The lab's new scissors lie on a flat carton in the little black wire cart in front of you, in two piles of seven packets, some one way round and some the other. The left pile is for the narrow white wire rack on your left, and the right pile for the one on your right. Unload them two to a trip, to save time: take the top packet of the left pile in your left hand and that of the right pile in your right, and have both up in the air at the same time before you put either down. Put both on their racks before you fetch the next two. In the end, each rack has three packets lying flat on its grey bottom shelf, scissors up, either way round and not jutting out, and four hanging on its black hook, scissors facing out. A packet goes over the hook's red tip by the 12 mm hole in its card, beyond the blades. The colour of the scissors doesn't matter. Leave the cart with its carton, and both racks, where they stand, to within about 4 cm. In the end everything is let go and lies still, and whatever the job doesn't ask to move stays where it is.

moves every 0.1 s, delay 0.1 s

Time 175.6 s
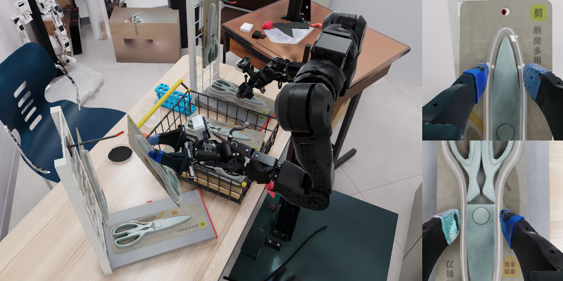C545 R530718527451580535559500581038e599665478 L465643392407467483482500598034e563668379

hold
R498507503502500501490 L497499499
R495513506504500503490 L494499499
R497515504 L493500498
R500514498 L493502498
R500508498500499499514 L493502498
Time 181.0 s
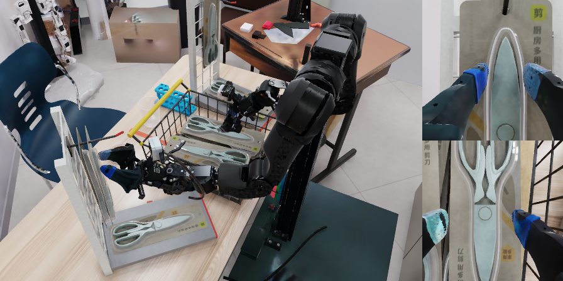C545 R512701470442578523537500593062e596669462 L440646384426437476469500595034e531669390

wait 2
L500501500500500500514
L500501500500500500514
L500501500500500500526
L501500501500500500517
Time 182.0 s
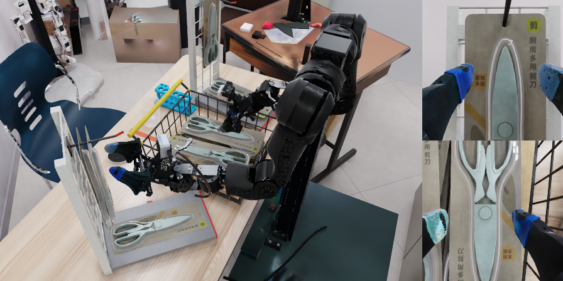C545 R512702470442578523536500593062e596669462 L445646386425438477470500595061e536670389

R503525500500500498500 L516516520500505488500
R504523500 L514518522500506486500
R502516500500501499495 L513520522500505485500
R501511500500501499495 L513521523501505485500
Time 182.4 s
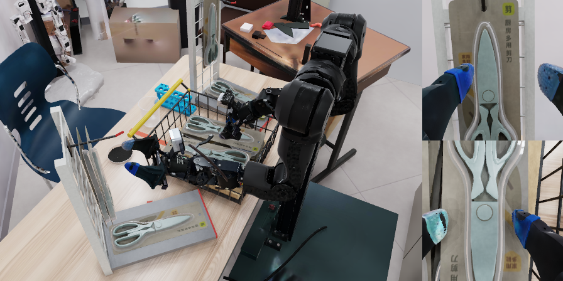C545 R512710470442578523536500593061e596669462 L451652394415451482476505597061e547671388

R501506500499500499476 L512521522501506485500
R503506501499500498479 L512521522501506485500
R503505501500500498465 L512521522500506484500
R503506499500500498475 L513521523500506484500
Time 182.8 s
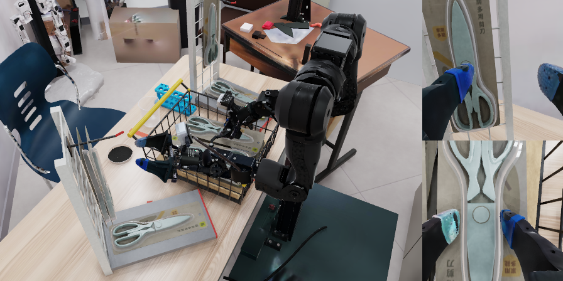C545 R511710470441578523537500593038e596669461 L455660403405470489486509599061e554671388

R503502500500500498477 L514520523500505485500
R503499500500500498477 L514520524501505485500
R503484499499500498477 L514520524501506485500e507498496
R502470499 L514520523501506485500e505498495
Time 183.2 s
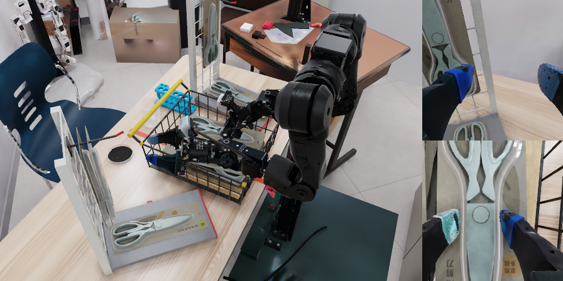C545 R512710470443579523537500593038e596669461 L460667412401490497496511599061e559670387

R498472500 L509513516500504490500
R497469506501500503490 L508511513500503492500
R500465511501501502490 L509513514500503491500
R499458515502502504490 L510515517500504490500
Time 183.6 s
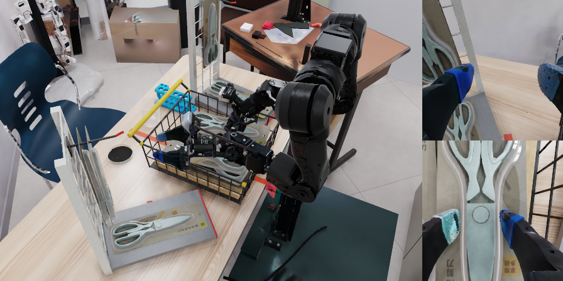C545 R515702469446582520537501593038e596669463 L464672419400504503503512599061e560670386

R502471525502504504490 L511515518501504490500
R507485534502505503490 L511515518501504490500
R510494535502506501490 L510513516500503491500e498500498
R511496534501506501490 L510513516500503491500e496501498
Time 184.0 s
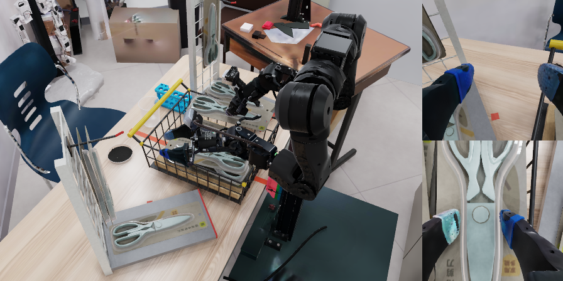C545 R517693478445580524542501591038e597668467 L468678425402517508509510599061e561670387

R512499534500505501490 L510513518500504491500
R510499532502505501490 L508509515501504493500
R510499532502505501490e509497502 L508509515501503492500
R512501533501505501490 L510511518500503491500
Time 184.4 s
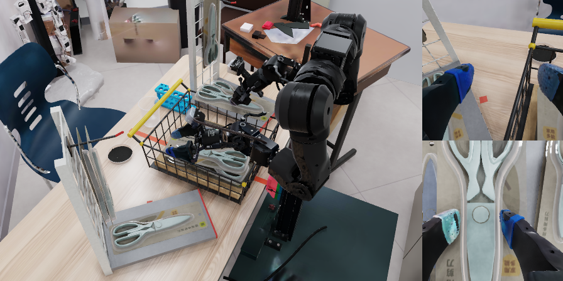C545 R521693490447580528547501588038e600667471 L472683431405528512515510598061e560670387

R511501529501505501490 L508508516501503493500
R511503528501505500490 L508509515501503493500e494501501
R511505531501504500490 L509512517500504491500e492502501
R508502525502504500490 L506508513500503495500
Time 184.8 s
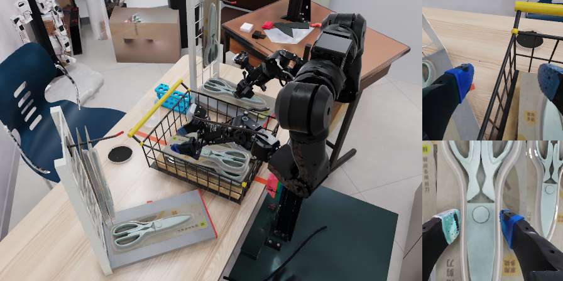C545 R525694500448580530552502585038e603666472 L475686437409538516520507598061e560670389

R508504524501504500490 L506507511500502495500
R507507526501503501490 L509510514500503493500
R510512532502504500490 L510511517501504492500
R508515529501504500490 L509511516501503492500
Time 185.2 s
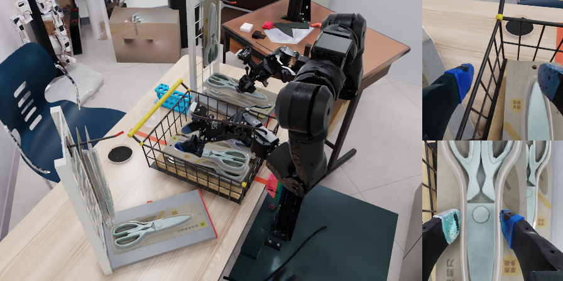C545 R528697510449579533556501583038e604665474 L478689441413545519524506597061e558671390

R505518522 L508511515500503492500e491502504
R503519519 L508511515500503493500e490502503
R500517516 L506510512500502494500
R498515516 L506511510500502494500
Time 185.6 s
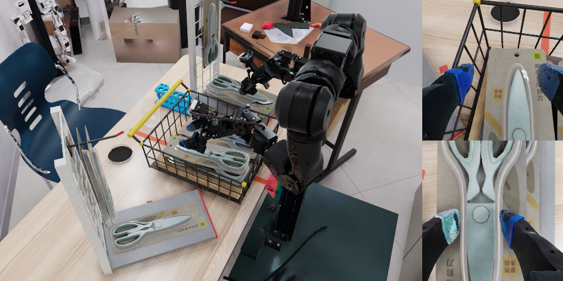C545 R531706517452581534558500581038e604664475 L481693447418553523529503596061e556671392

R497512515 L505511508500502494500
R497509513 L505510508499501495500
R497504509 L503507505499500497500
R496502509 L503506505500501497500e494501500
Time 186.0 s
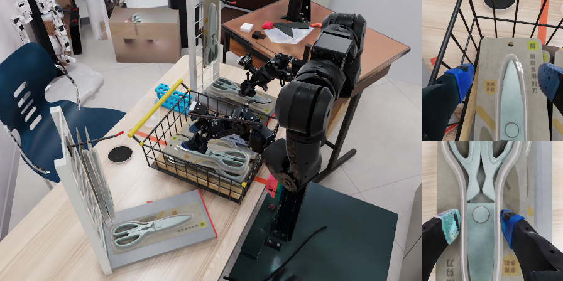C545 R531712522452581535559500581038e603665476 L482697449422558524530502595061e555671394

R496502509 L502506503500501497500e493501498
R497502509 L501505503
R497502507 L501506502499500498500
R496501508 L502506502500500497500
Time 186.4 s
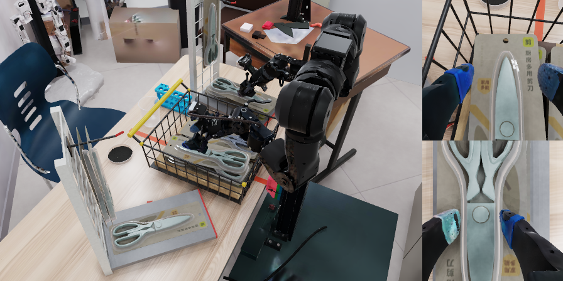C545 R531714524452581535559500581038e601665477 L483698450424560525532502595061e554671394

R496500507 L502505502
R496499506 L501505502
R496499505 L501505502499500498500
R496498504 L501502502
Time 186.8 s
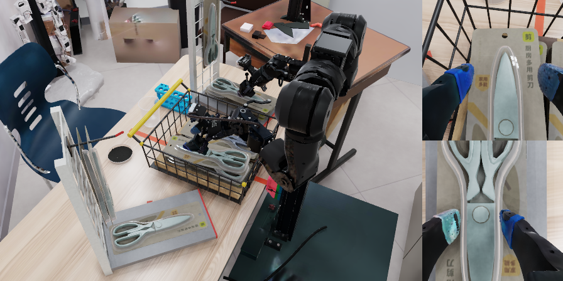C545 R531715526452581535559500581038e600665478 L483700451425562524532501595061e553671394

R497497503
R497496502
R497496502
R497496502
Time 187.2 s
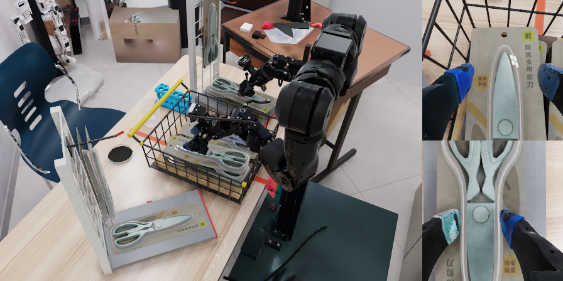C545 R531716527452581535559500581038e600665478 L483701451426562524532501595061e553671394

R497496501
R497497501
R497498501
R498498501
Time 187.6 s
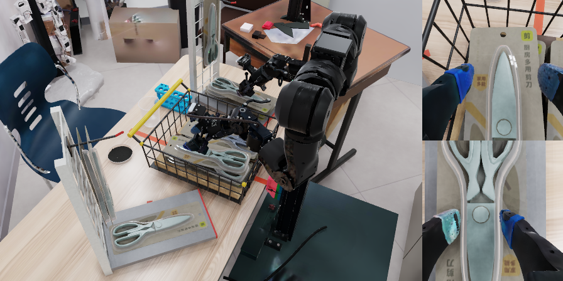C545 R531715527451580535559500581038e600665478 L483701451426563524532501595061e553671394

hold
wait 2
L500506500499500495500
L500512500497500489500
L499517500495500486500
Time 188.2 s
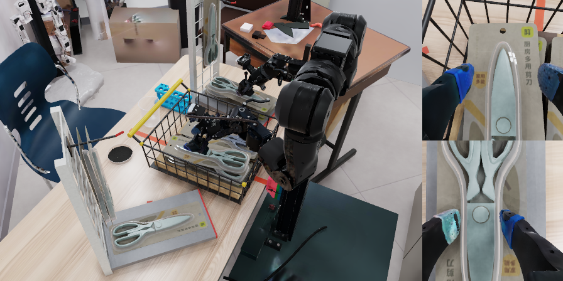C545 R530715527451580535558500581038e600665478 L484702451429567523532501595061e552671395

L499520500495501485500
L500518500497501490495
L499514499499500496495
L500508500500500499477e494500496
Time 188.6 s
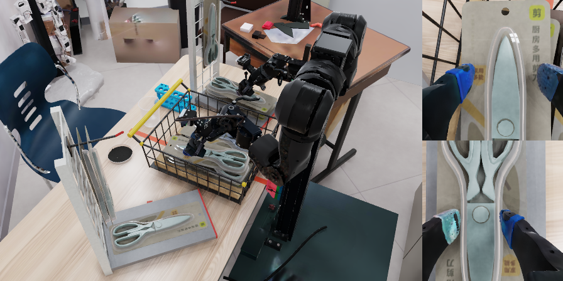C545 R530715527451580535558500581038e600665478 L484709451441578519532501595059e547671398

L499503500500500500480e493500495
L499503498499500501465
L501503498499500500475
L502500499500500499481
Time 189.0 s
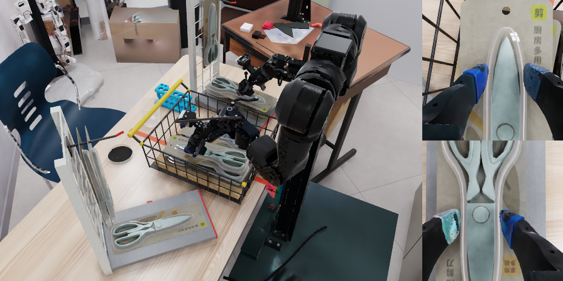C545 R530715527451580535558500581038e600665478 L483710452441578520532501595034e546671398

L501496499500500499481
L501481499500501500481
L501468499
L496450497501499504490
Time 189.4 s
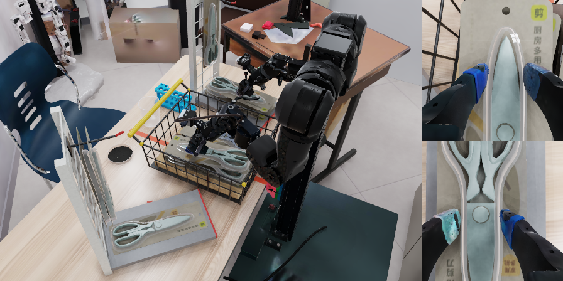C545 R530715527451580535558500581038e600665478 L485707451443580519533501595034e545671397

L493442492502498506490
L488447478502497512490
L485456465502496516490
L488470462501495515490e517501478
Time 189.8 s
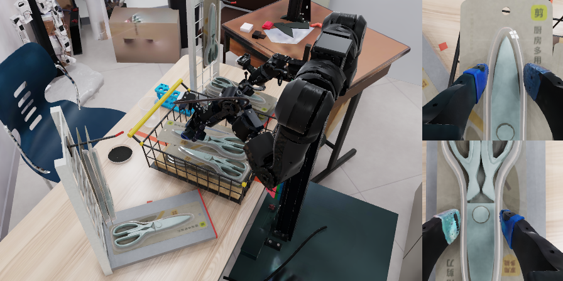C545 R530715527451580535558500581038e600665478 L481687445434573518529503596034e543671395

L490477465501496513490e521500482
L492482472502496511490
L491480469502496513490
L490477464501495515490
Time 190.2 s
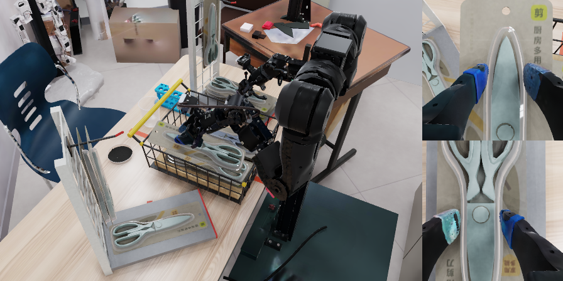C545 R530715527451580535558500581038e600665478 L477679433422560515524506597034e548671387

L489473460501494518490e522494477
L489471460501494519490e526493482
L491473461501493519490
L492473464501493520490
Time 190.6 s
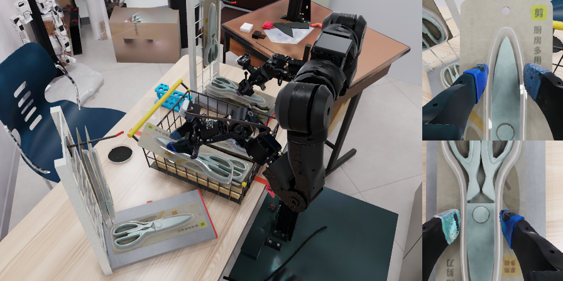C545 R530715527451580535558500581038e600665478 L473669418409539510514508599034e555669378

L495475469501493520490
L496476472501493519490e524493500
L498478476501493519490e524495508
L499481477501493519490
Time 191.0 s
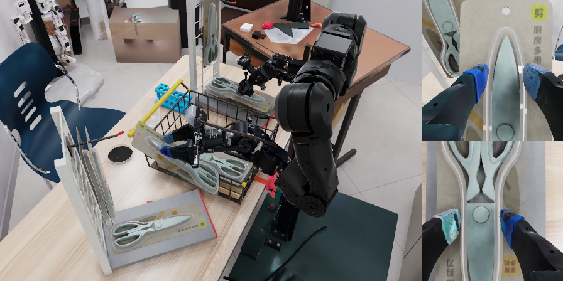C545 R530715527451580535558500581038e600665478 L470658406401513501502508600034e563666374

L500482480501493518490
L501482480501492518490
L501480481501493519490
L501481480500493519490e504502511
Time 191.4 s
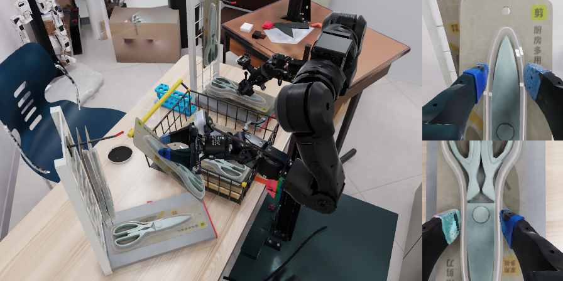C545 R530715527451580535558500581038e600665478 L470651399401487493492504600034e567666376

L497480482500493516490e498504512
L493480484501494514490
L491482490500497510490
L492490495499499505490
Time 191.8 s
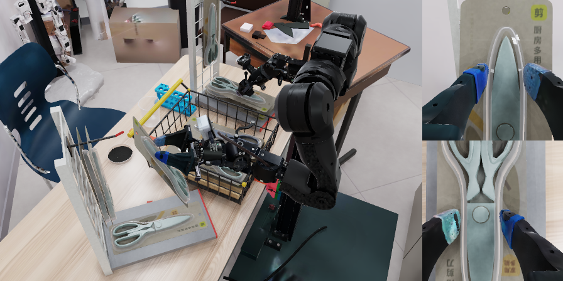C545 R530715527451580535558500581038e600665478 L468645392406469483482500598034e566667379

L496495498
L497496498
L497496499
L498496499
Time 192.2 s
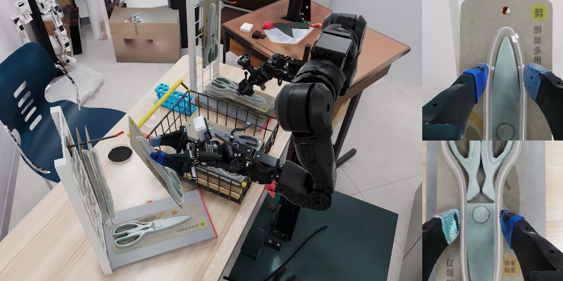C545 R530715527451580535558500581038e600665478 L466644391407468483482501598034e564668379

L499496500
L500496499
L500496500
L500496500
L501496500
L501496500
L501497500
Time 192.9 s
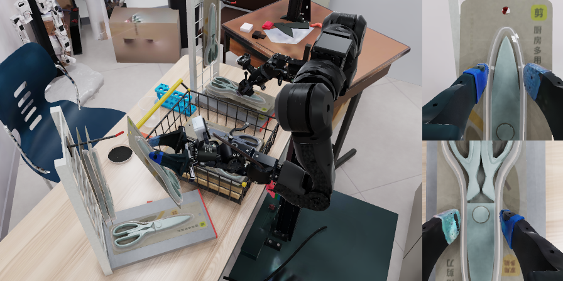C545 R530715527451580535558500581038e600665478 L466644391407467483482500598034e563668379

L500498500
hold
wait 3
R499507502502500502490 L497499500
R497513505504501503490 L493500500
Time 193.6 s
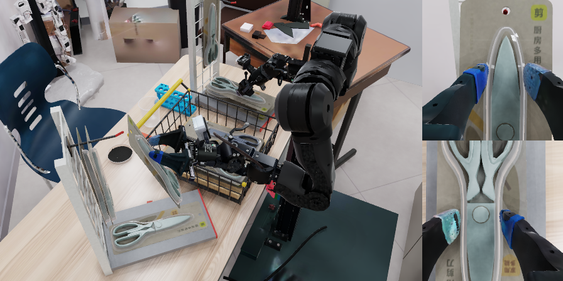C545 R530714528450579536558500581038e600665478 L465643391407466483482501598034e563668379

R500517503 L492501499
R500515498 L493502498
R500507499500500500514 L494503497
R500503499500500500510 L494502498
